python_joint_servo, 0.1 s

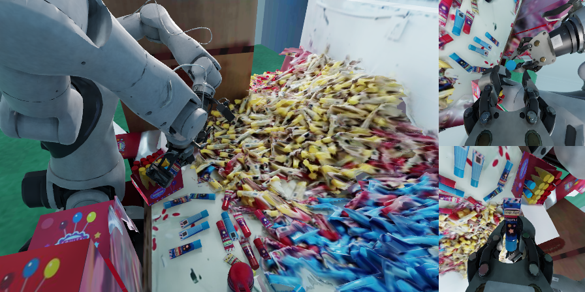R joints 76 -54 -86 -133 -137 12 -28, 261 -174 252, -4 41 -91, -63 69 34, 21. L joints -21 -76 28 -84 -64 -19 -46, 314 -127 304, -42 -71 -57, -56 -29 77, 44. Camera 213 -747 735, 24 76 -60, 95 -30 0
right.servo_j([1.330, -0.947, -1.493, -2.322, -2.397, 0.209, -0.492])
right.gripper.move(0.021)
left.servo_j([-0.369, -1.331, 0.496, -1.473, -1.113, -0.340, -0.808])
left.gripper.move(0.044)

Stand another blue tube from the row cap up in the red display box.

right.servo_j([1.335, -0.944, -1.493, -2.326, -2.398, 0.211, -0.490])
right.gripper.move(0.010)
left.servo_j([-0.365, -1.326, 0.497, -1.469, -1.116, -0.342, -0.811])
left.gripper.move(0.045)
